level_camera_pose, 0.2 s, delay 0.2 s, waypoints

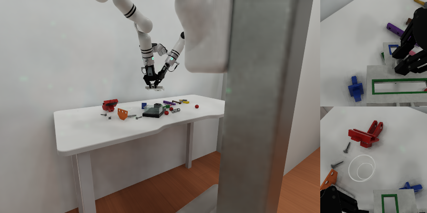R -22 107 1026, -52 84 -17, 19 31 93, 22. L -41 114 947, 12 89 43, 98 -4 -20, 24. Camera 273, 0 24 97, 100 0 0
R495527507448584483519531593022 L490528487512589543598496480024

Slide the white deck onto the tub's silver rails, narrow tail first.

R498521508448584482520532593023 L490528487512589543598496480011
